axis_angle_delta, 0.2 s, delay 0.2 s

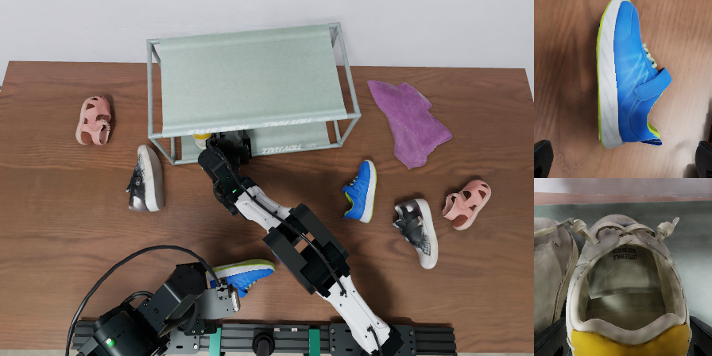R 517 105 34, 92 5 -38, 6 -100 1, 70. L 114 113 133, 24 -40 -89, -96 -20 -17, 89. Camera 150 6 848, 28 -1 -96, 2 -100 1

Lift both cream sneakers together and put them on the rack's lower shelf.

right position: -4.8 -1.5 -0.5; rotation: -0.47 0.60 -0.64 2.4; gripper: 7.0
left position: 0.0 0.0 0.0; rotation: 0.01 0.01 -1.00 0.1; gripper: 9.0
